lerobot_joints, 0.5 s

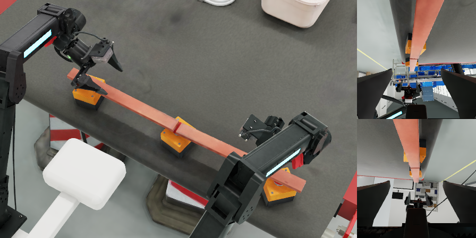R joints -14 132 117 -86 -55 -112, 440 -209 177, 7 81 -58, -100 2 -8, 83. L joints 11 126 111 -76 50 98, 444 195 177, 11 -77 -63, 99 10 6, 83. Camera -297 -466 1350, 50 30 -81, 52 -86 0
{"right_j1.pos": -13.9, "right_j2.pos": 132.3, "right_j3.pos": 117.0, "right_j4.pos": -85.8, "right_j5.pos": -54.9, "right_j6.pos": -112.0, "right_grip.pos": 99, "left_j1.pos": 11.0, "left_j2.pos": 126.1, "left_j3.pos": 111.2, "left_j4.pos": -75.8, "left_j5.pos": 50.3, "left_j6.pos": 98.2, "left_grip.pos": 99}

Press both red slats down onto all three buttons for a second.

{"done": true}
